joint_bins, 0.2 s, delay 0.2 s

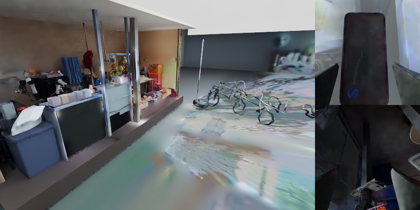R joints 16 101 99 -87 3 64, 287 -102 450, 3 -5 -100, -74 -67 1, 86. L joints 67 110 85 -76 61 101, 248 460 402, 77 -43 -48, -47 -88 2, 87. Camera 2800 2283 1245, -94 -4 -35, -4 100 0

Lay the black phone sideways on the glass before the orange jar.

128 128 128 128 128 128 255 128 127 130 125 128 129 255
